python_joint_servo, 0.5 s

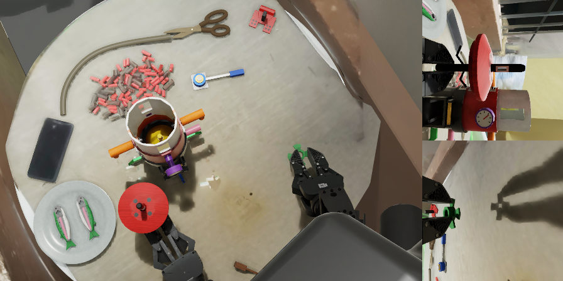R joints 52 -28 20 -145 141 -17 69, 199 -230 97, 59 -35 -73, 46 89 -6, 21. L joints 0 34 -76 -85 5 -38 69, 299 87 96, 100 -9 0, -9 -100 0, 12. Camera 182 20 1005, 17 -13 -98, -61 -79 0
right.servo_j([0.909, -0.494, 0.357, -2.538, 2.456, -0.305, 1.210])
right.gripper.move(0.021)
left.servo_j([-0.006, 0.596, -1.328, -1.485, 0.089, -0.672, 1.213])
left.gripper.move(0.012)

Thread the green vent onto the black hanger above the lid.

right.servo_j([0.760, -0.502, 0.400, -2.629, 2.356, -0.527, 1.265])
right.gripper.move(0.000)
left.gripper.move(0.000)
